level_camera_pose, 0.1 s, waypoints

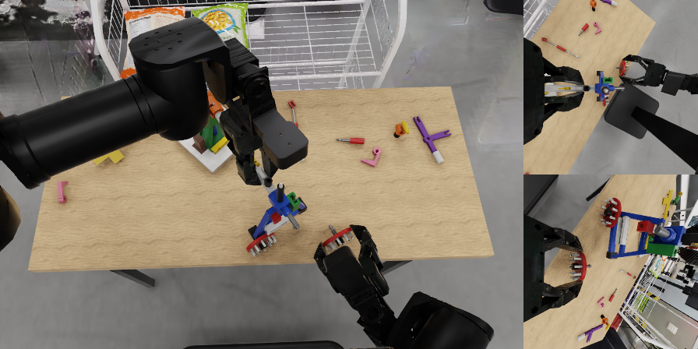R 158 806 197, -14 63 76, 83 -35 44, 65. L 3 666 272, 13 97 -22, -84 -1 -54, 14. Camera 846, 0 92 38, 100 0 0
R540701299486563576583465544065 L501667318513597478416499446014

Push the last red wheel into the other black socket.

R531703300485565575580464548025 L501667318513597479416499446000
